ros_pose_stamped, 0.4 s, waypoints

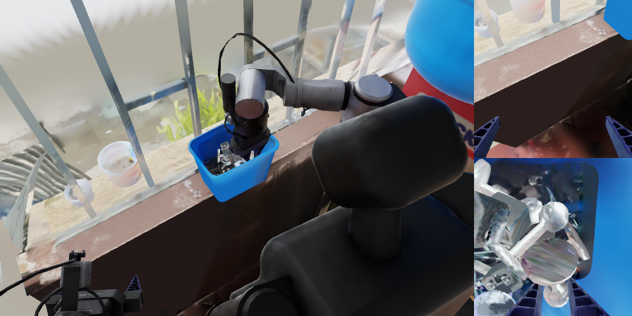R 449 -43 107, 11 -4 -99, 12 -99 6, 25. L 238 406 192, 74 -33 -59, -40 -92 2, 103. Camera -90 274 884, 56 -28 -78, -45 -89 0
right_pose: {position: {x: 0.4490, y: -0.0431, z: 0.1070}, orientation: {x: 0.996, y: 0.063, z: 0.056, w: 0.025}}
right_gripper: {position: 0.0254}
left_pose: {position: {x: 0.2377, y: 0.4059, z: 0.1923}, orientation: {x: 0.874, y: -0.177, z: 0.442, w: 0.100}}
left_gripper: {position: 0.1034}

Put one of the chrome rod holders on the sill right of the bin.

right_pose: {position: {x: 0.4494, y: -0.0432, z: 0.1019}, orientation: {x: 0.996, y: 0.063, z: 0.052, w: 0.024}}
right_gripper: {position: 0.0000}
